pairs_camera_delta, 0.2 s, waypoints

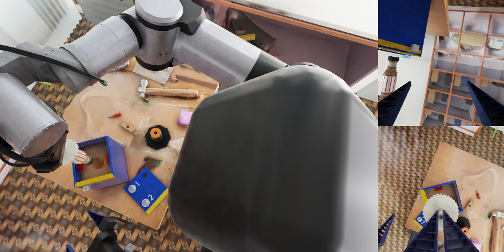R -324 62 543, -37 31 88, -4 -95 32, 10. L -303 289 595, -73 -36 58, -50 86 -10, 103. Camera 889, 0 -32 -95

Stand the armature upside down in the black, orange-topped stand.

R: position x=+0 y=+0 z=+0 rotation rx=-0.1 ry=+0.0 rz=+0.0 grip=-10 | L: position x=+27 y=-12 z=+1 rotation rx=+1.0 ry=-2.6 rz=+7.0
